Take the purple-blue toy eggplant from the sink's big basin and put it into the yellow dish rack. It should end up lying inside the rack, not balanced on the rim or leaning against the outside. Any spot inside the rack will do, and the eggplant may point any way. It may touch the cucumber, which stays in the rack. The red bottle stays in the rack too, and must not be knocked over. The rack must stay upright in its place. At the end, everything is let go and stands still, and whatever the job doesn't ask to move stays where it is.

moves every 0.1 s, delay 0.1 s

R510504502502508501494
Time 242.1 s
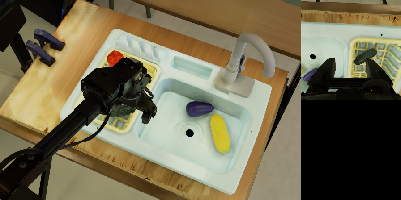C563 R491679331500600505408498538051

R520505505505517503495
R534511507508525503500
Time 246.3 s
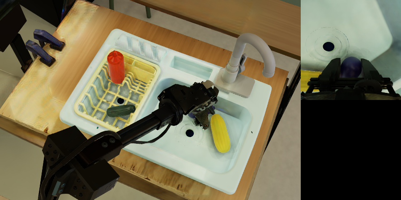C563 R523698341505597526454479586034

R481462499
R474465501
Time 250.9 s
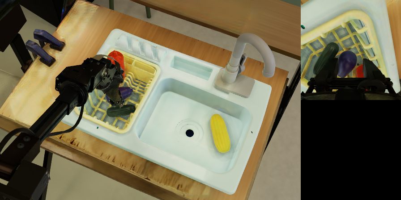C563 R479691349507597525438485577041

R499491500
R500483500
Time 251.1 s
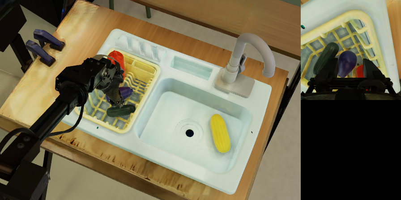C563 R479691349507597525438485577041

R500472499500500500510
R499464498500500500510
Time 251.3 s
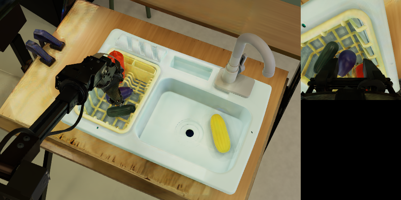C563 R478689349506597522438486577045

R498465495501500499506
R497469492
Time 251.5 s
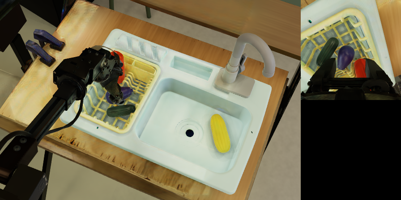C563 R478682349506597523438485577050

R497482494
R499490498
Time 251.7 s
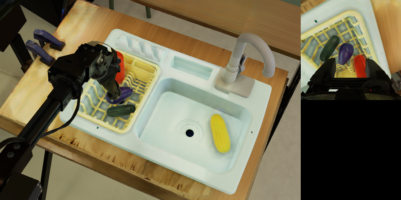C563 R477679348506597524438485577050

R500496498
R500496498
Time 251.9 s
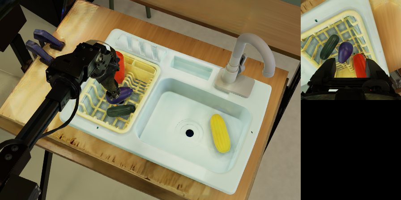C563 R477679348506597524437485577050

R500496498
R500497499
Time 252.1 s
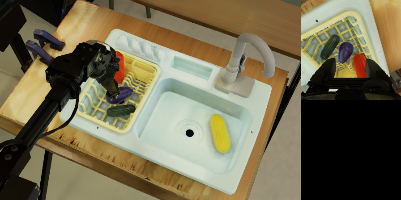C563 R477678348506597524438485577050

R500498499
hold
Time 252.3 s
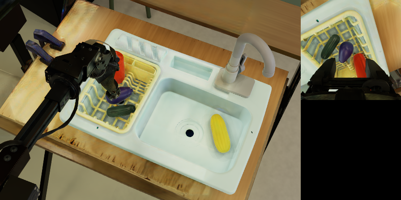C563 R477678347507597524438486577050

hold
hold
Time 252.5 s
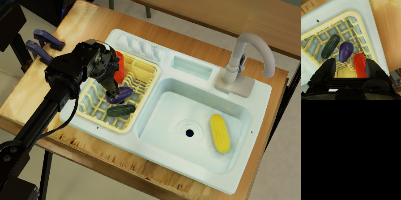C563 R477678347507597524438486577050

hold
hold
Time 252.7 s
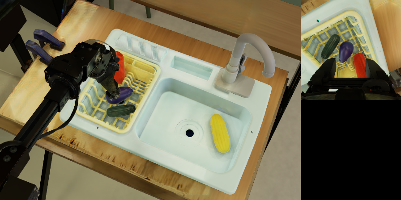C563 R477678347507597524438486577050

hold
hold
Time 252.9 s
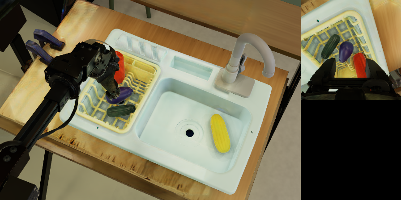C563 R477678347507597524438486577050

hold
hold
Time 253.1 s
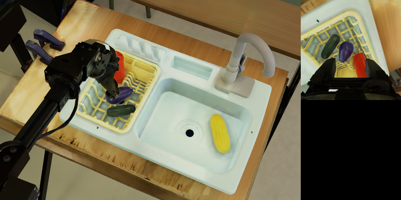C563 R477678347507597524438486577050

hold
hold
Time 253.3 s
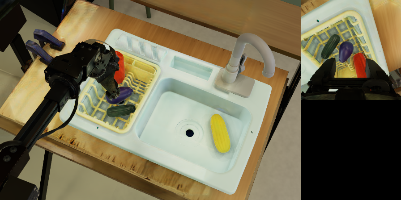C563 R477678347507597524438486577050

hold
hold
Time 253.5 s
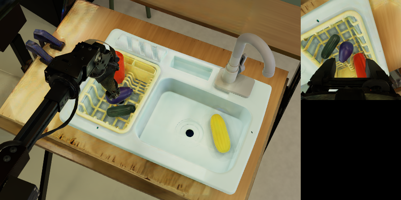C563 R477678347507597524438486577050

done
